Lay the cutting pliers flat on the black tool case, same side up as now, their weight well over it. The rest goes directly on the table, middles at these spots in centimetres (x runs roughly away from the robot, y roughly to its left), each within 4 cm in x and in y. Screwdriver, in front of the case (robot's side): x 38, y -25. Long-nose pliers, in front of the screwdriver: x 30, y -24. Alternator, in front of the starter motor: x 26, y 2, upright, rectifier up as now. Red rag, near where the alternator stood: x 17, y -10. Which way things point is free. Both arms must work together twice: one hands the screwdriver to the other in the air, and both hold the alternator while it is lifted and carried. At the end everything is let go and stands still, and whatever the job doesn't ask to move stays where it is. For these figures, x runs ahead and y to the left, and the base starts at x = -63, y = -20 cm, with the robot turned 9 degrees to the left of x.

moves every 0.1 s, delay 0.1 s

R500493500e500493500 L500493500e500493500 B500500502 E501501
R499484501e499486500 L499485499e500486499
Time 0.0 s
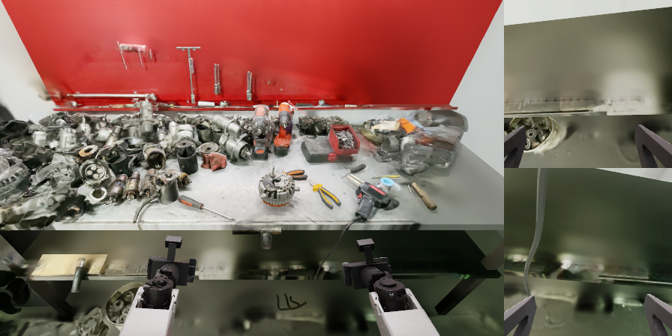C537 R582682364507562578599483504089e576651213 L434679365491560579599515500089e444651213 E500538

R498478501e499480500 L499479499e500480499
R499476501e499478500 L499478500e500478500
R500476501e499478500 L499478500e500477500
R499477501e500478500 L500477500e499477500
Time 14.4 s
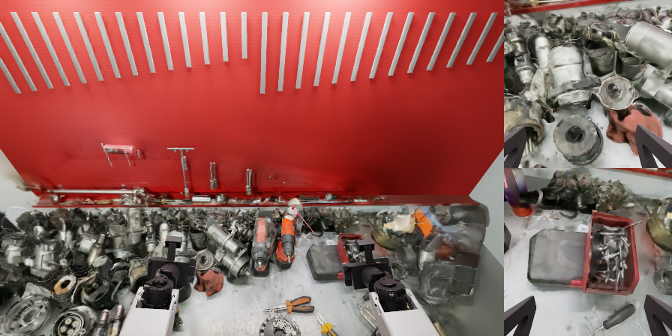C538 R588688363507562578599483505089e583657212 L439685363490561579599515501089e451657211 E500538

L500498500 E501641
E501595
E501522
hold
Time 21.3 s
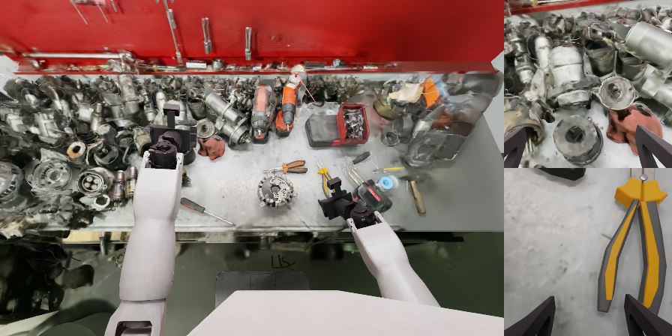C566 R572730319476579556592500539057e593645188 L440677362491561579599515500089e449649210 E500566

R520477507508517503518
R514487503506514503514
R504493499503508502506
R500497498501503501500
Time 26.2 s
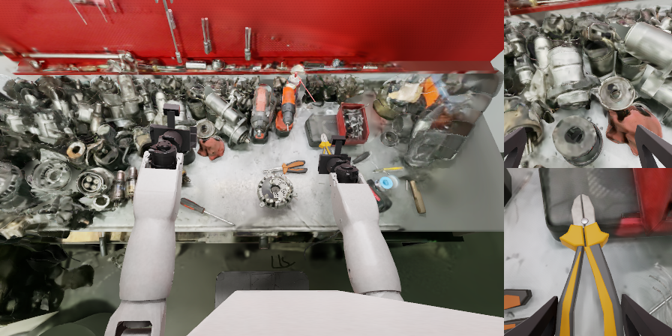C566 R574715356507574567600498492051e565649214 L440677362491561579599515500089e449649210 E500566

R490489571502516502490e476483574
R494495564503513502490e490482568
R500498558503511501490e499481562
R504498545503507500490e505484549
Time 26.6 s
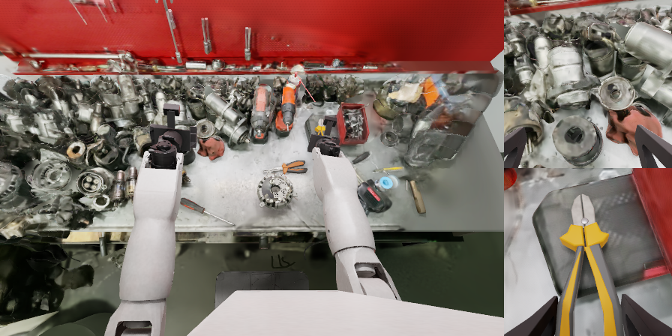C566 R570718375518575564597499474051e556646235 L440677362491561579599515500089e449649210 E500566

R506498533502503500490e509487535
R508499520
R511499512
R510498507502501500529
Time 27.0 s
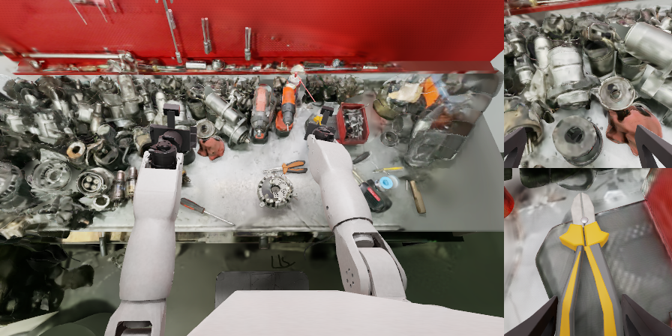C566 R570719386520573565596500471051e557642248 L440677362491561579599515500089e449649210 E500566

R507498504501500500529
R506497502501500500521e511499501
R505496502e510499500
R508494503
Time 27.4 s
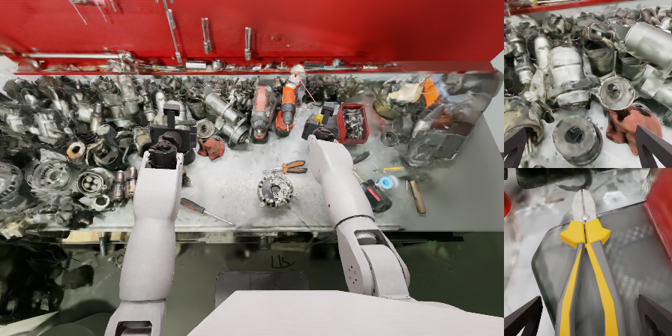C566 R570720386520573565596500471078e559641249 L440677362491561579599515500089e449649210 E500566

R508494503
R506494502
R504494502
R502496501
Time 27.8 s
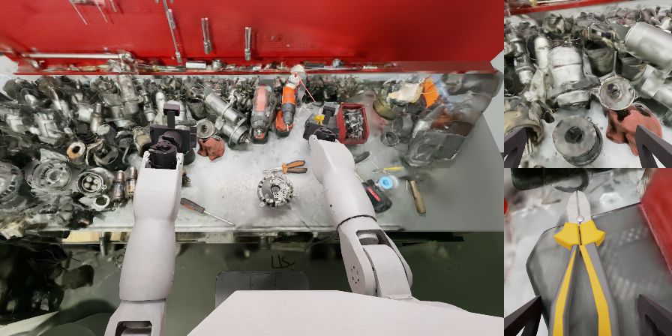C566 R571720386520573565596500471078e560642249 L440677362491561579599515500089e449649210 E500566

R501498501
R500498500
R500497500
R500498500
hold
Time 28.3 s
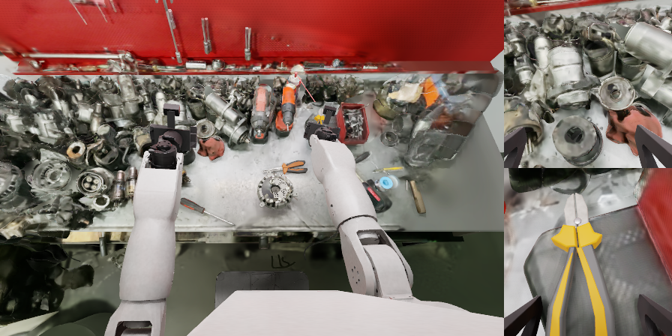C566 R572720387521573566596500470078e560642249 L440677362491561579599515500089e449649210 E500566

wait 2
R498492491499497500500 L500506491497506500500
R495485483499494500500 L501513482494513500500
R495483477500484500500 L496519475490519501495
R496491471499475500500 L493522472488523503495
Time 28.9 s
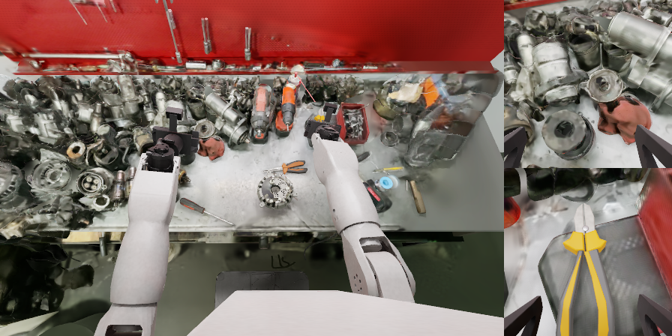C566 R569713385514572568598501478078e563644244 L443680358502564577598513486088e442648208 E500566

R506495471498472498500 L493520474487526504494e426475499
R513495474498472496500e568499479 L495520474486529505500e423470506
R508493478499470497500e570493487 L494521472485532506495e421464512
R502489480500467498500e569487494 L492520472485534508500e422459520
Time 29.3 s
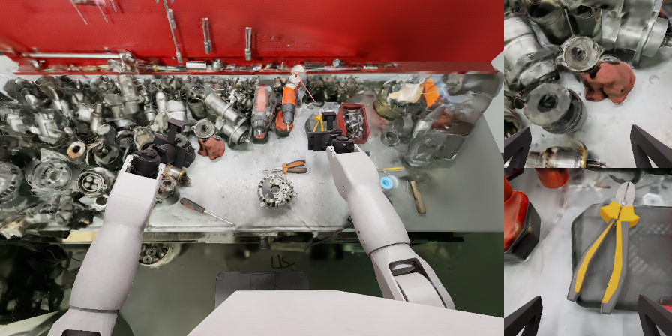C566 R567713375489574567599502514078e582646234 L443687350520574564590512458080e421642207 E500566

R501491478499465498500e568483500 L490519473485536510495e424456527
R502493477499464497500e565479505 L489520472484538512500e430454532
R505494479500464497500e560475512 L487520471485539514495e437454536
R506493482500464497500e552474517 L484519473486538515500e446456538
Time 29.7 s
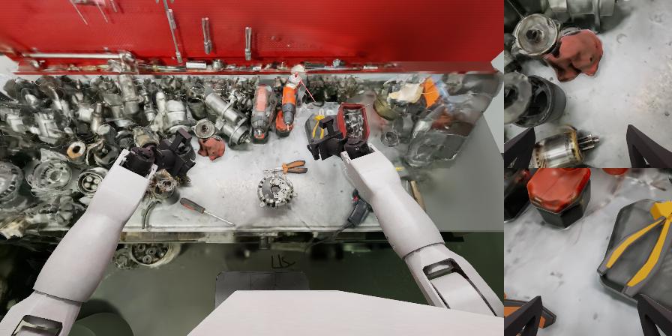C566 R563712367464575556586503552078e601642234 L446694342533584544570509429074e403633213 E500566

R506496484500465497500e541474522 L482517475488537516495e457460537
R508498490501470496500 L482513480490534516500e469467535
R505502492501473497500 L485509486494530515495e480475529
R498503491501473498500 L490506491497526513500
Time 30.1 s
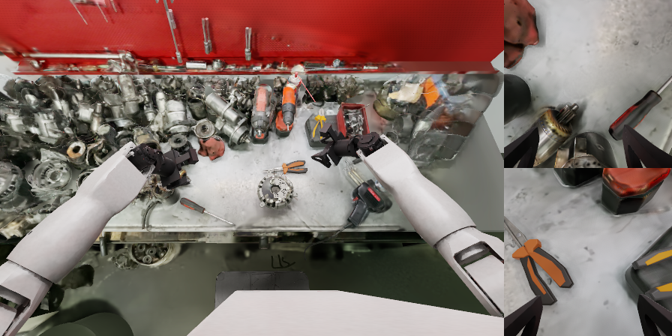C566 R563711359443575532551502586078e616634241 L442703330530595513527505404068e390621224 E500566

R494506492501472498500 L496508489498525512494
R494508492501472499500 L499511485498525511500
R493510497501474499500 L498513484499525511495
R488511498501476499500 L498515482500525512500
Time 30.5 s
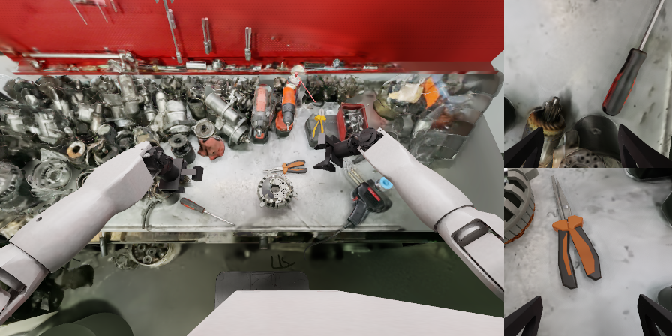C566 R561716353436576510517502599078e616630250 L442707324517599502494503400061e387617231 E500566

R484507500500482499500 L498513483501520510500
R483503502500489500500 L498510485502516508500
R490500503501495500500 L499507489501511505500
R495498502 L499504494501506503500
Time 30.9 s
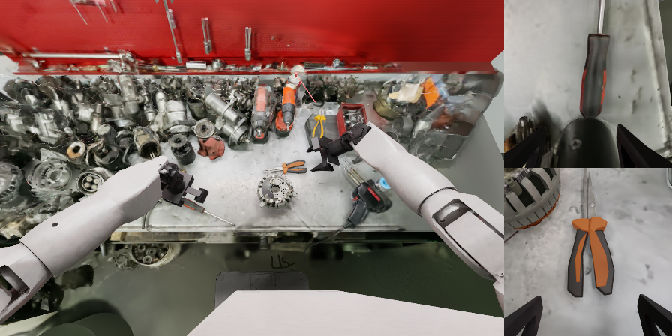C566 R556720351436577493490501600078e609628260 L441716315501600499462500407058e387616232 E500566

L500500498
L500498500
L500497501
L500498500
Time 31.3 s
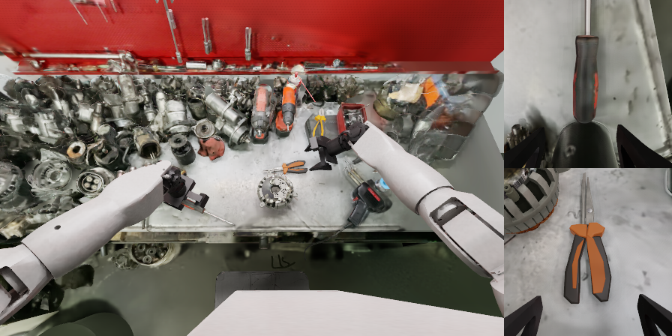C566 R555720352436577493489501599078e608628261 L441717313499600499459499409058e387616232 E500566

L500498500
L499498501
L500498500
L500498500
L500498500
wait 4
R493505499 L499512499500501500500
R487511499 L498525498500502500500
R480517498 L497532497499502500500
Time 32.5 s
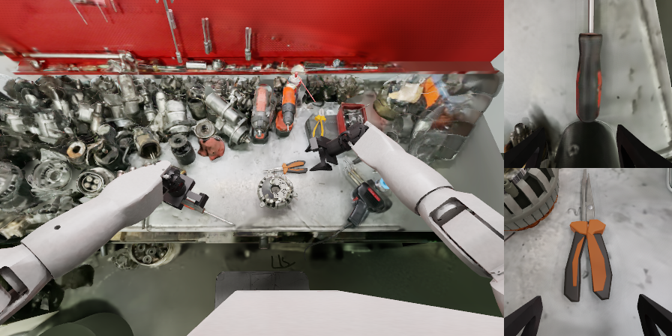C566 R556720352437577493489501599078e608628261 L441717314500600501458501409058e387616232 E500566

R471518498 L503531496
R473513500 L505523498
R479510501 L504517499
R487507502 L502509499
